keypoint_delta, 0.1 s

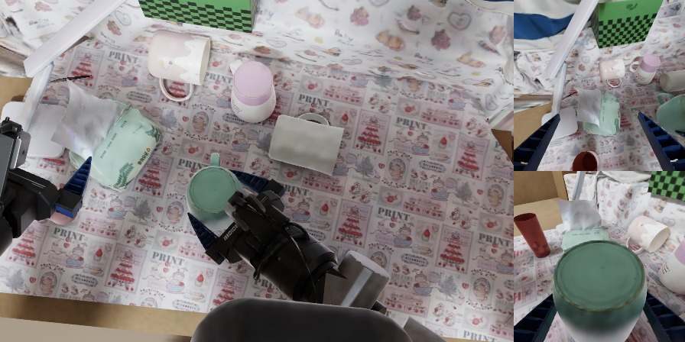R -66 1035 211, -68 42 60, 67 0 75, 89. L -281 890 246, 31 56 76, 93 0 -38, 101. Camera 1134, 0 97 24, 100 0 0

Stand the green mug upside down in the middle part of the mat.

R500528500503500504496500497
